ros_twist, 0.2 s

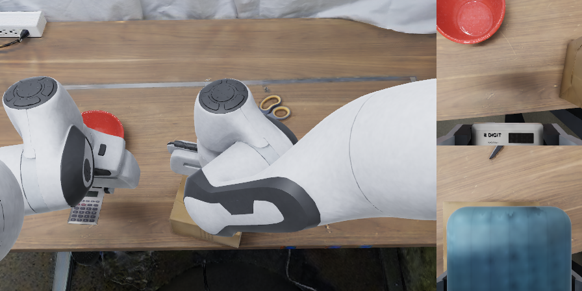R 379 22 161, 2 -2 -100, -26 -96 1, 75. L 367 275 183, -1 -2 -100, -9 -100 2, 54. Camera 25 43 876, 53 -1 -85, -3 -100 0

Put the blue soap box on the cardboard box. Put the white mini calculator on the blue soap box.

right_twist: {linear: {x: -0.005, y: 0.027, z: -0.079}, angular: {x: 0.00, y: 0.00, z: -0.01}}
right_gripper: {position: 0.034}
left_twist: {linear: {x: -0.020, y: 0.048, z: 0.019}, angular: {x: 0.00, y: 0.02, z: -0.40}}
left_gripper: {position: 0.013}
